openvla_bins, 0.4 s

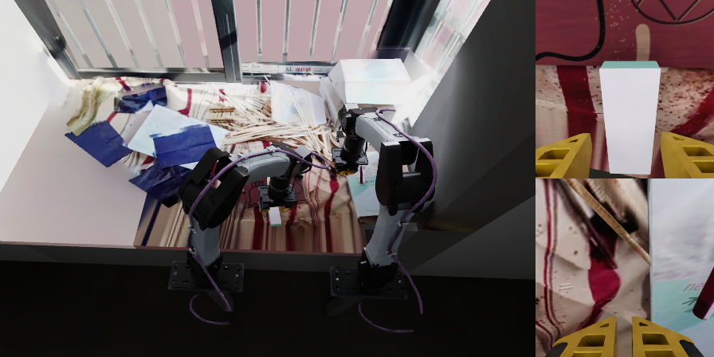R 249 -23 987, 1 55 84, 100 -2 0, 5. L 19 92 942, -10 60 80, 99 -5 16, 41. Camera 907, 0 -51 -86

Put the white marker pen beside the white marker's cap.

148 113 130 132 135 141 106 48 121 124 135 138 130 149
